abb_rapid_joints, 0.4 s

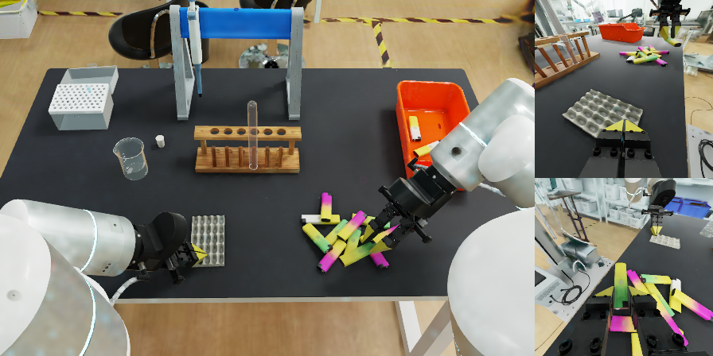R joints -111 65 -50 113 -18 43 -50, 543 -194 70, -35 64 -68, 88 47 -1, 21. L joints 80 76 68 117 61 96 -11, 550 138 20, 31 -64 -71, -90 -43 -1, 0. Camera 66 24 859, 63 -2 -78, -2 -100 1
T_ROB_R: MoveAbsJ [-110.9,65.0,-50.2,113.5,-18.0,43.3,-49.7], vmax, fine, tool0;
T_ROB_R: g_MoveTo 20.6;
T_ROB_L: MoveAbsJ [79.8,76.0,68.1,116.8,60.7,95.9,-11.2], vmax, fine, tool0;
T_ROB_L: g_MoveTo 0.0;

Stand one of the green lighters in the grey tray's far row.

T_ROB_R: MoveAbsJ [-110.4,62.4,-45.5,113.9,-22.2,44.7,-55.0], vmax, fine, tool0;
T_ROB_R: g_MoveTo 9.2;
